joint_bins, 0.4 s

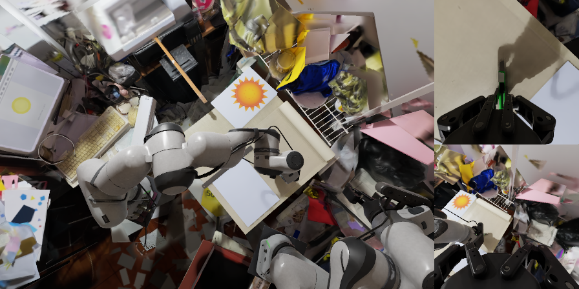R joints -3 -65 -6 -161 -2 125 -10, 350 -432 405, 49 0 -87, 3 -100 2, 88. L joints -39 50 -23 -89 24 133 7, 367 -209 15, -1 0 -100, -98 -18 1, 18. Camera 201 26 1142, 14 6 -99, 38 -92 0

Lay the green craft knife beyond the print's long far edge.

128 128 128 128 128 128 128 255 128 128 128 128 128 127 128 0
